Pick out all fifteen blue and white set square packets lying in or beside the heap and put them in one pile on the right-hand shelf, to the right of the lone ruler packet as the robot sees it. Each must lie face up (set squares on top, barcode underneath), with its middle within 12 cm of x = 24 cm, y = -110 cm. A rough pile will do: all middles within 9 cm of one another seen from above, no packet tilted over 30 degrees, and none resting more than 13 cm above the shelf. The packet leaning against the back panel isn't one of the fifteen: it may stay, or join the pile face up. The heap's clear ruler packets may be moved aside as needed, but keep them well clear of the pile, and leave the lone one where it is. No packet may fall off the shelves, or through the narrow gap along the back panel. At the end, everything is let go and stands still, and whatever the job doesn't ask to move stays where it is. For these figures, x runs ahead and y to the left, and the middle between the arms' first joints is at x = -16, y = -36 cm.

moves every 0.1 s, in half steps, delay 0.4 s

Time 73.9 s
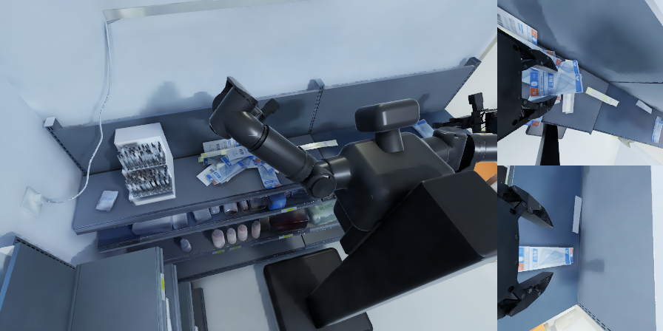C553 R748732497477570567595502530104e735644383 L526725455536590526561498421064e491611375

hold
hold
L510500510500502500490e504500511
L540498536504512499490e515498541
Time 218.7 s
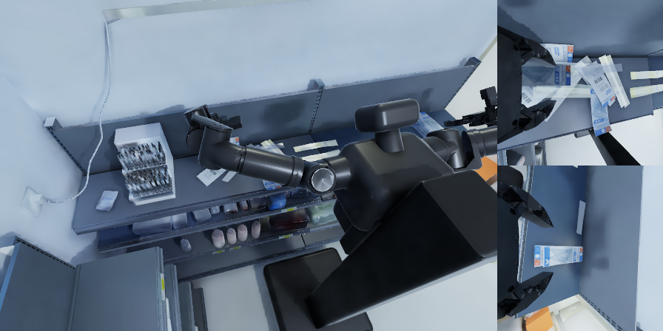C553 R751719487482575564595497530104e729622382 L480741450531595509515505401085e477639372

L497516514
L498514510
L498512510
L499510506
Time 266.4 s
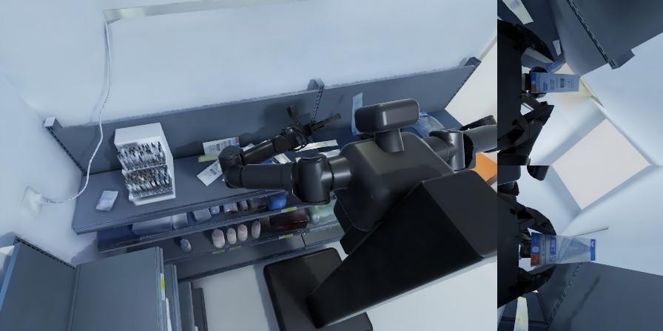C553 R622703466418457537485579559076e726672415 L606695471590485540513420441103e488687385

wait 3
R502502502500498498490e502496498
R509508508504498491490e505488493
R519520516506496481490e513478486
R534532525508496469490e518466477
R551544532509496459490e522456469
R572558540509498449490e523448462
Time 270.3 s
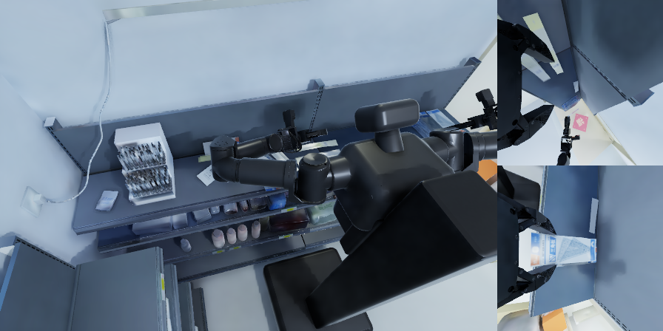C553 R754726481484585550595500530076e732631380 L585727468572545552566434465103e479668379

L361526448484468544500e489472435
L376516443485470538500e493482436
L399506441488472532500e497492440
L417502444489474526500e500500445
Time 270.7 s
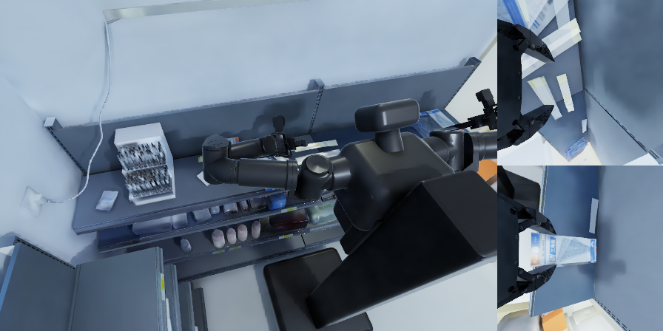C553 R754726481484585550595500530076e732631380 L554741460537574557592461491103e476658368

L437498446490480521500e500506453
L451496455493484517500e501510460
L468490466496486513500e503512472
L480492476496490509500e501510482
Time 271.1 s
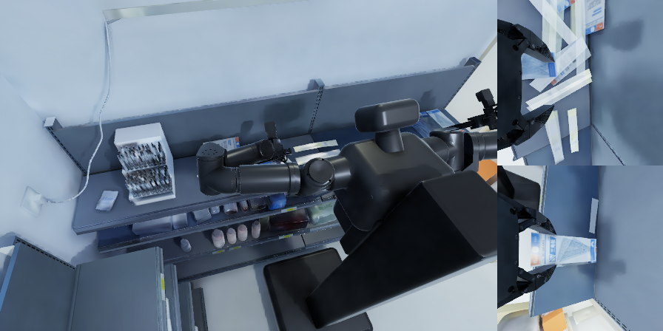C553 R754726481484585550595500530076e732631380 L532745448505585552598486513103e475656357

L491496484497496506500e502506490
L495500493e501502496
hold
hold
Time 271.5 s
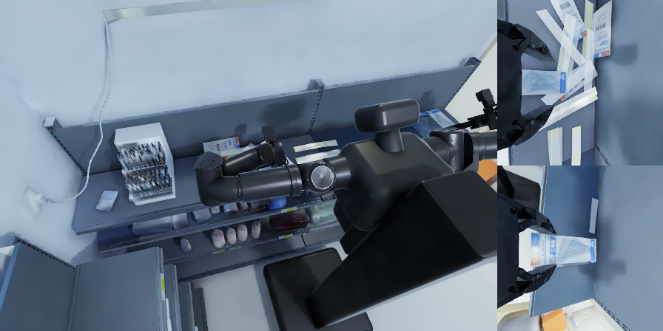C553 R754726481484585550595500530076e732631380 L524744440491587548597497524103e475658350

hold
hold
hold
hold
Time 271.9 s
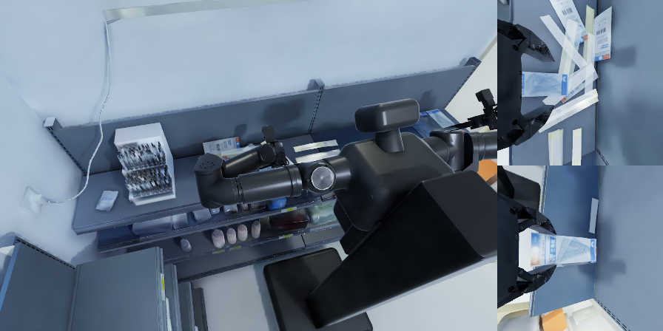C553 R754726481484585550595500530076e732631380 L524744439490587548597498524103e475658350

hold
L498508500e499496506
L498528500502498502500e498490522
L500546502506500503500e497486538
L510562488504504503500e497486548
L516560481504506503500e499492549
L517542483e499498536
L511524484e501500516
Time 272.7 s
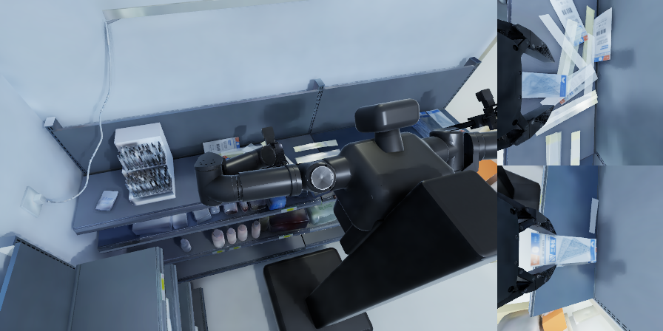C553 R754726481484585550595500530076e732631380 L523749440488585551597499525103e475657354

L505508497
hold
hold
hold
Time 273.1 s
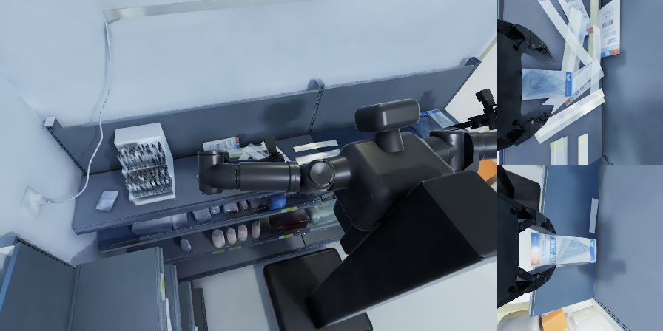C553 R754726481484585550595500530076e732631380 L525756438489585552597499522103e475655359

hold
hold
hold
hold
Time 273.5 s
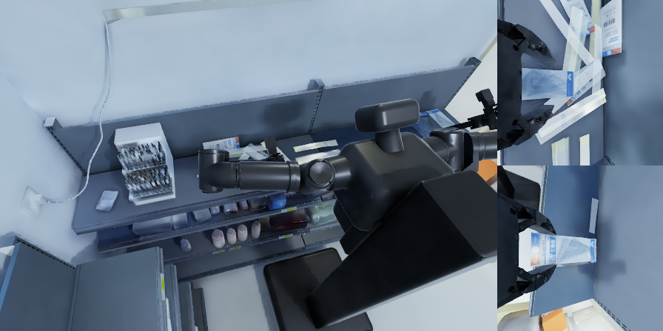C553 R754726481484585550595500530076e732631380 L525756438489585552597499522103e475655360

L500500500500500498483
L500504500500500498483
L498506498500500500485
L500506498500500500493
L502506498
L500506498
L500506498
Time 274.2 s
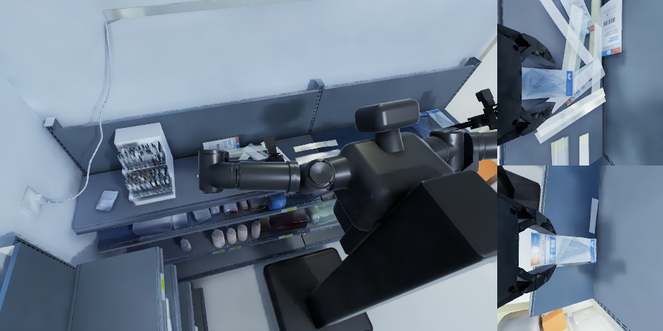C553 R754726481484585550595500530076e732631380 L525756438489584552597499522087e475656360

L500506500
L502506498
L502506498
L502506498
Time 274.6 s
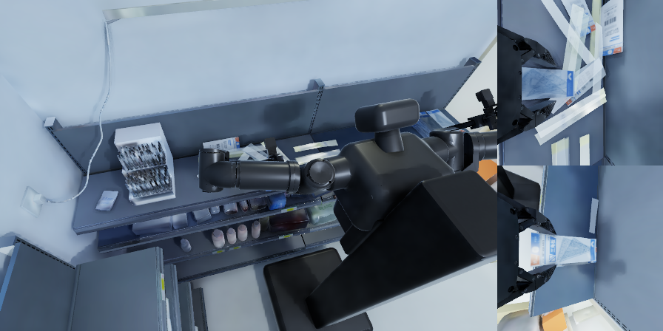C553 R754726481484585550595500530076e732631380 L525757438489584552597499522085e475656361

L500500500
L500500500
hold
hold
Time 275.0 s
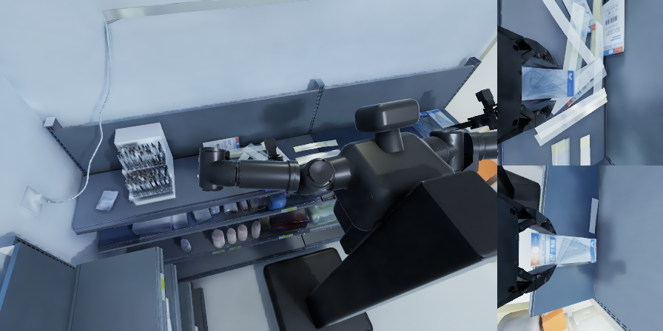C553 R754726481484585550595500530076e732631380 L525758438489584553597498522086e475656362

L500498498
hold
L503496496500500500492
L503496496500500500492
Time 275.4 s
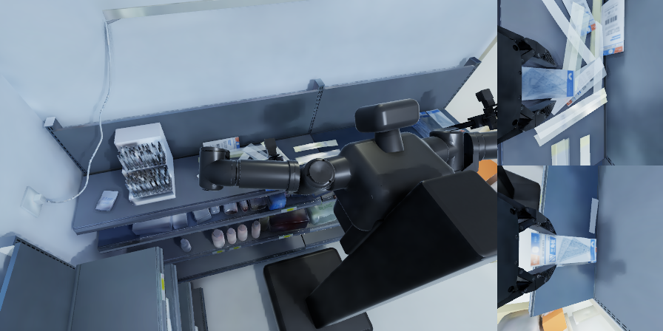C553 R754726481484585550595500530076e732631380 L525758438489584552598499522086e475656362

L501496496500500500478
L498496498500500500481
L501500496500500500486
L500500498500500500487
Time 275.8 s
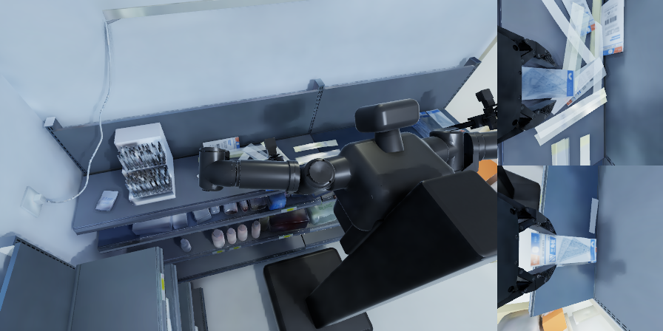C553 R754726481484585550595500530076e732631380 L526758438489584552598499522080e475656362

L500500498500500500487
hold
hold
hold
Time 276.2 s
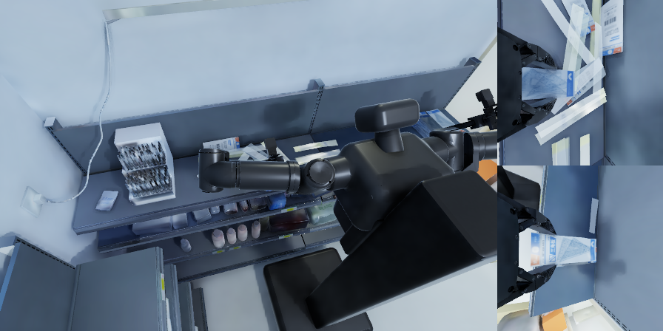C553 R754726481484585550595500530076e732631380 L525757438489584553598499522076e475656361

hold
R503506507
R503512515
R505516519
R506518521
R508518522
R505512515
R505512515
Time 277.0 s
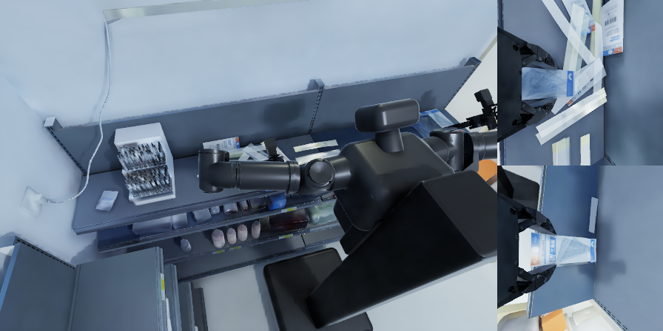C553 R754728483484585550595500530076e732633383 L525757438489584553598499522076e475656361

R507516520
R506520523
R503512515
R504512513
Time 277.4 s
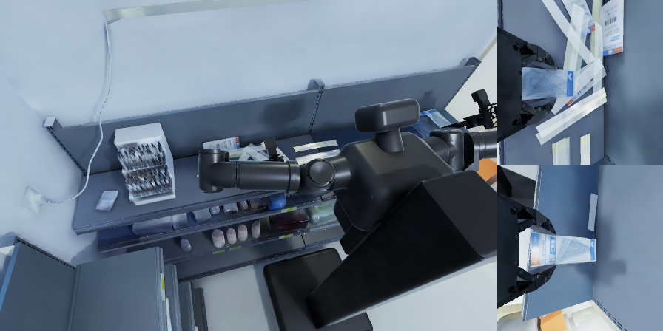C553 R755732487484585550595500530076e733636387 L525757438489584553598499522076e475656361

R506516513
R502522511
R502524502
R502520498
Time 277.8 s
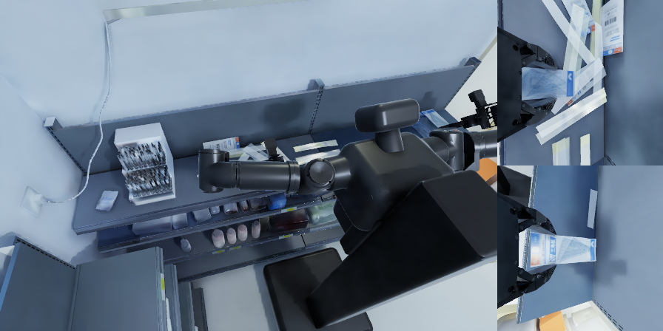C553 R756734490484585550595500530076e734639390 L525757438489584553598499522076e475656361

R502516498
R502508498500500500529
R502500498500500500529
R502496498500500500524
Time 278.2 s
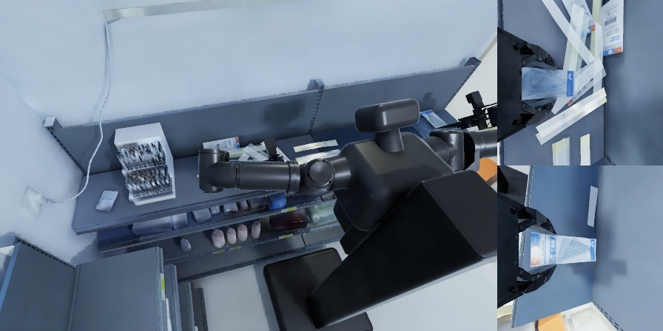C553 R756738492484585550595500530076e734641392 L525757438489584553598499522076e475656361

R500496498500500500511
R500488498 L500490500
R500480500 L500482500
R498462498 L500462502
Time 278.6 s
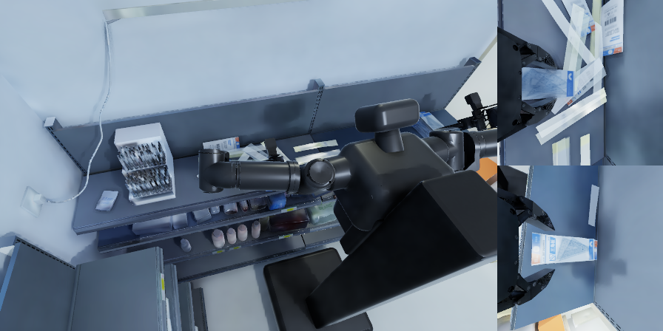C553 R756739492484585550595500530101e734641392 L525757438489584553598499522076e475656360

R497450493 L499448504
R493434472 L500430510
R488426453 L500420512
R487424439 L499414516507498497490
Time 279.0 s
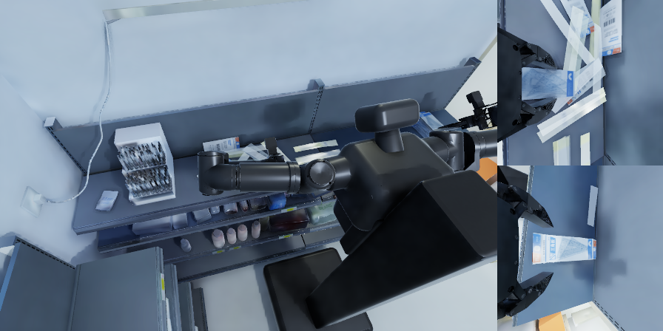C553 R757734491484585550595500530104e733638389 L525753436489585551598500521076e475658354

R484426432 L497416516506498499490
R489456457 L497448514506498499490
R497484485 L498480510
R494500499
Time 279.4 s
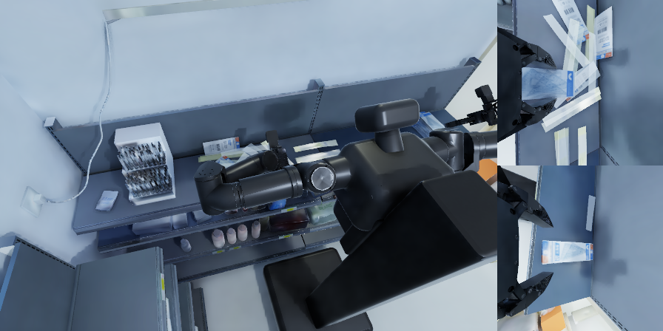C553 R755722483484585550595500530104e732632382 L526741436490585551598499521076e476663344

hold
hold
hold
L499498504500502502490e496490509
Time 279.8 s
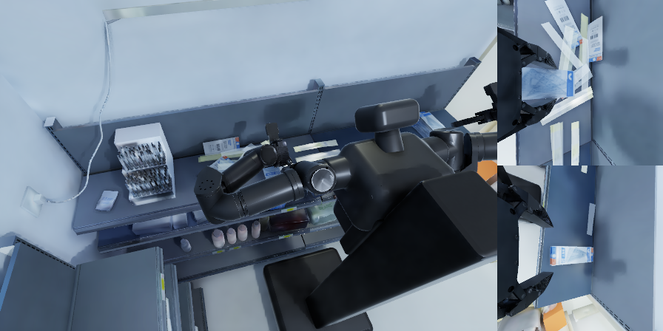C553 R754716478484585550595500530104e730627375 L525735437489584553598499522076e477666340

L497496516501508504490e492478519
L494492533503516509490e488462534
L495490548504526513490e486450552
L505484564507536518490e487438569
L522488569505546517490e492432586
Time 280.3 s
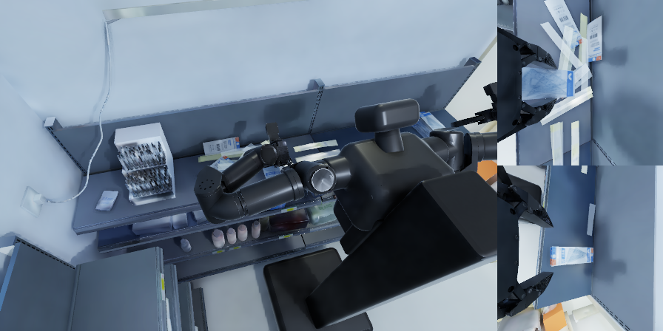C553 R754716478484585550595500530104e730627375 L526734439490584554598499520076e477663343

L546488573501554516490e502430602
L568480582503558517490e513432618
L606484576500564512490e525440631
L636492559497568508490e540450637
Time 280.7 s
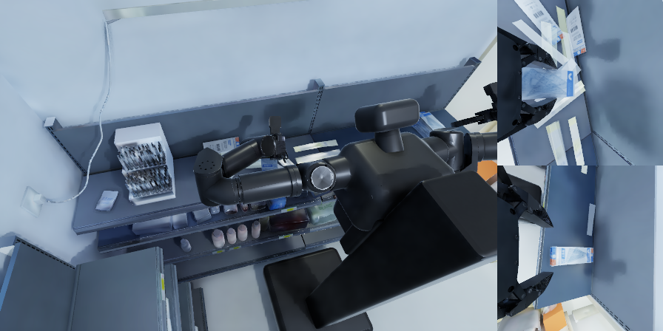C553 R753716478484585550595500530104e730627375 L529731453499581559599509490076e476652358

L661494544495570505490e554464638
L677498522491568503490e565478634
L689496502488566498490e574490627
L686496481489562496490e579500614
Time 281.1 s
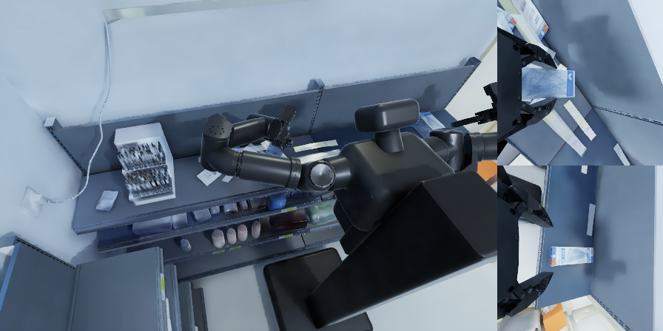C553 R753716478484585550595500530104e730627375 L547728466517581557587515453076e480642379

L677492465489556494490e580508598
L659492454487548492490e575512581
L632490455489538492490e566514563
L596492463493528495490e551514546
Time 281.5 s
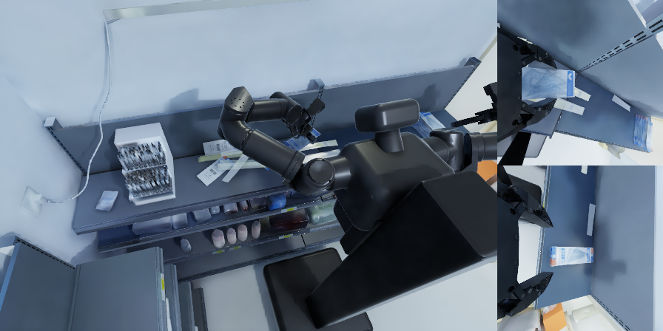C553 R753716478484585550595500530104e730626375 L583726467540584537556510418076e492638402

L560496474494518497490e532510526
L525500488496506499490e514504513
L506500499
hold
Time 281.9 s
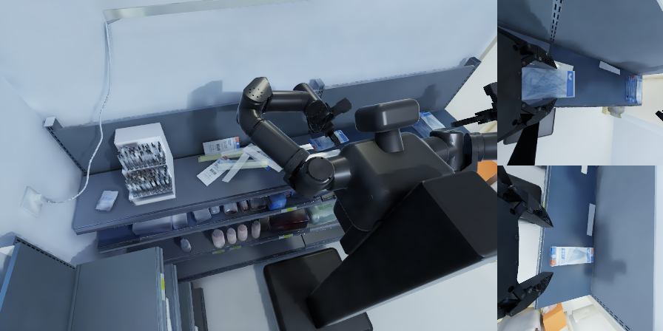C553 R753716478484585550595500530104e730626375 L610724458553583517530501405076e504640415

hold
hold
hold
hold
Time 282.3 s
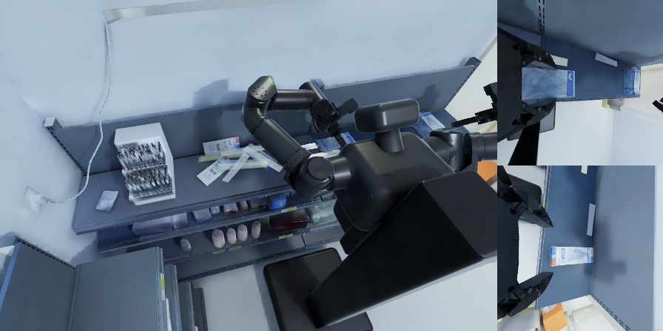C553 R753716478484585550595500530104e730627376 L612724457553583516529500404076e507641417

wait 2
R475510506497494504500e503508507
R401534521496476511500e511526520
R302554539494450521500e519552540
R214556539493426527500e523572563
R162534524497410526500e518582582
R285508510501442516500e509552552
R284484489506436513500e501550561
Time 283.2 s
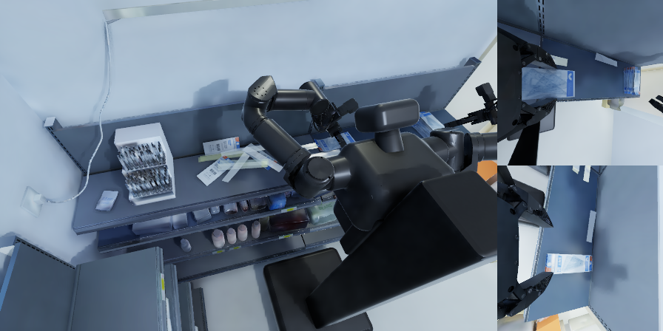C553 R735722481470585543588508546104e732632380 L612724457553583515529499404076e507641418

R239472459511412508500e492558588
R289472464508434510500e491542570
R330462451513438504500e485532570
R320454427519424497500e474532587
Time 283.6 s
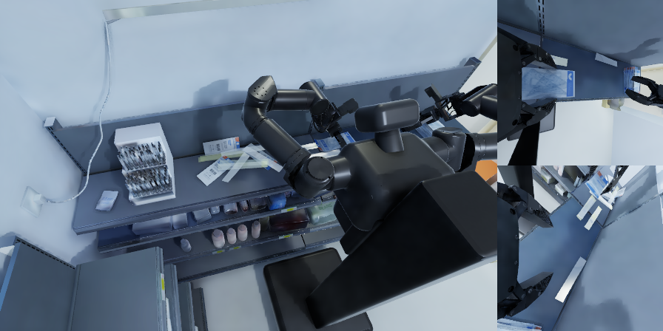C553 R685726483445581520555517582104e734644393 L612724457553583515529499404076e507641418

R304444405523414498500e466528599
R371454426523436496500e468514575
R429472455514462499500e478506545
R473488483506486499500e491502519
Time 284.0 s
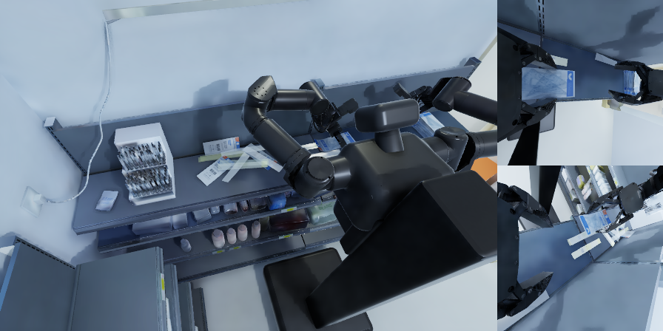C553 R641719471438578493502511599104e731651407 L612724457553583515529499404076e507641418

R492498499
hold
hold
hold
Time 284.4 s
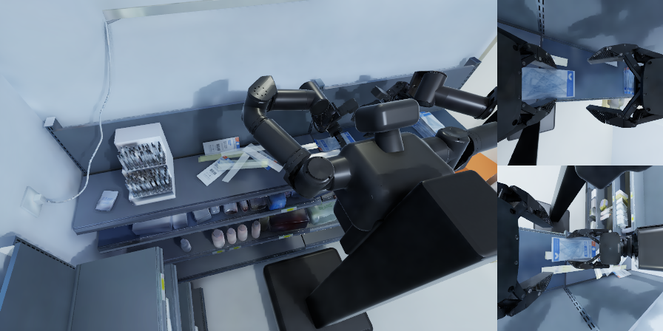C553 R624713460443581483473500596104e727654419 L612724457553583515529499404076e507641418

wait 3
R496506499
R492510497
R487518494
R483522493
R487520492
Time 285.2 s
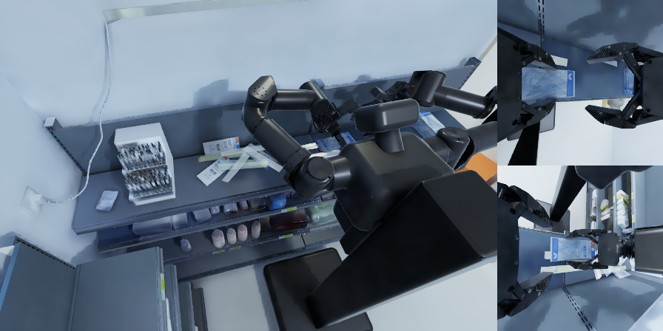C553 R623713461443581484473500596104e726654420 L612724457553583515529499404076e507641418

R487520492
R485522493
R487518494
R487518494
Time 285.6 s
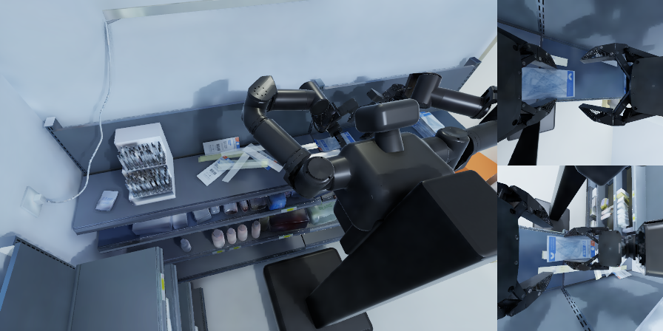C553 R620717460443581484473500596104e725655421 L612724457553583515529499404076e507641418

R485522493
R487520492
R489516494
R491514496
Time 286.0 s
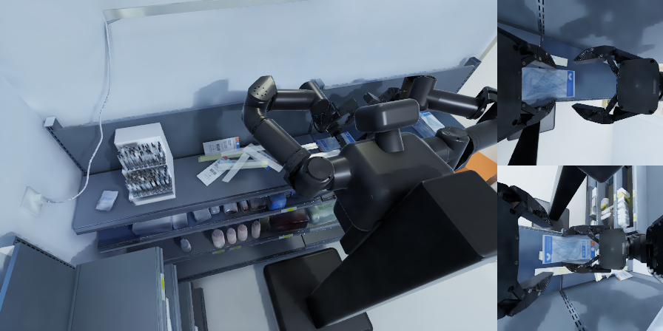C553 R618720459443581484473500596104e724657423 L612724457553583515529499404076e507641418

R494512497500500500460
R500508498500500500460
R502504498500498500464
R502502500500500500480
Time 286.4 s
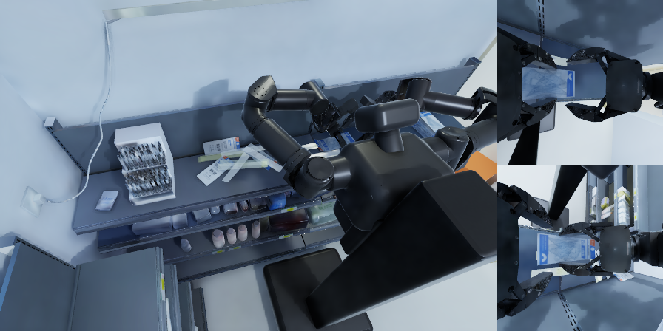C553 R615723458443581484473500596104e723658425 L612724457553583515529499404076e507641418

R502502500498500500487
R502502500498500500487
R502502500498500500487
hold
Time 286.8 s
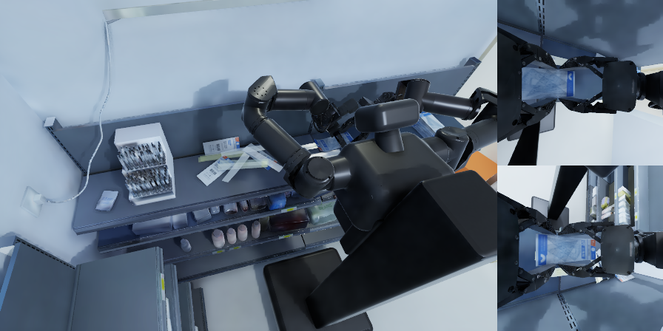C553 R615724458443581484472500596076e723658425 L612724457553583516529500404076e507641418

L500498498500502500528
L500496498500502500528
L498496500502500500523
L498496500502500500510
R521482506 L488468498
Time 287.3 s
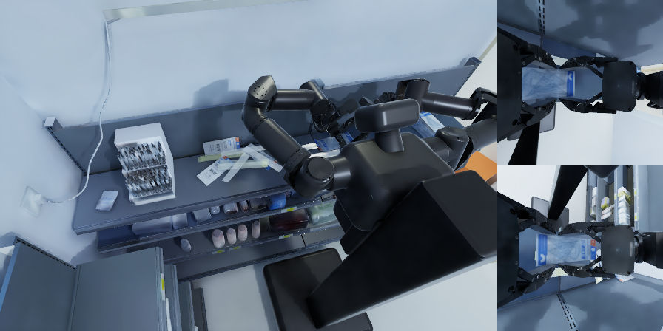C553 R615724458443581483472501596076e723658425 L612724457553583515528499404086e507640418

R545464510 L478440498
R565446524 L469412501
R573438525 L465402500
R545460520 L477436506
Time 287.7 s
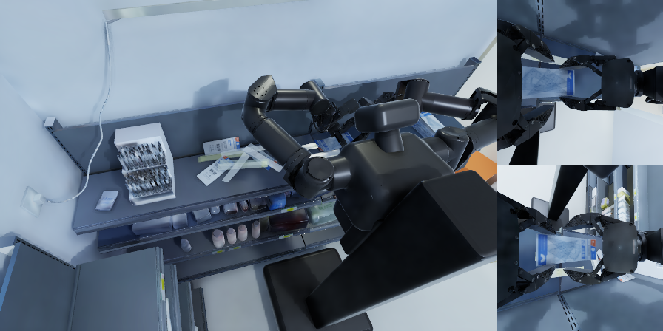C553 R616724457444581482471502596076e724657423 L612722456553583515528499404103e506638416

R514484513 L490474508
L496500501
hold
hold
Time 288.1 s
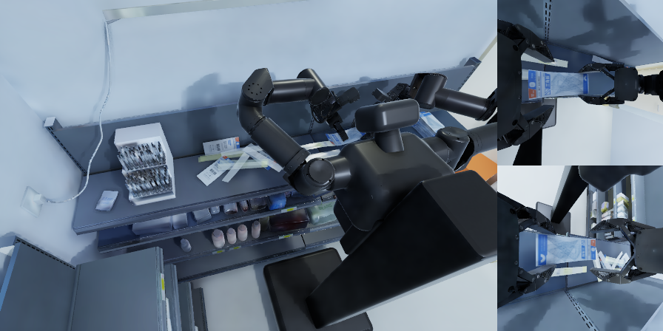C553 R629714461444581483472501596076e728654416 L607706456553583516528500404103e503632411

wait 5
R514506511498508502490e506498487
R552520540490532508490e517494460
R614540580483564515490e528486424
R693560610481594517490e532476394
R780570616483618513490e527464373
R698548562489576502490e513474419
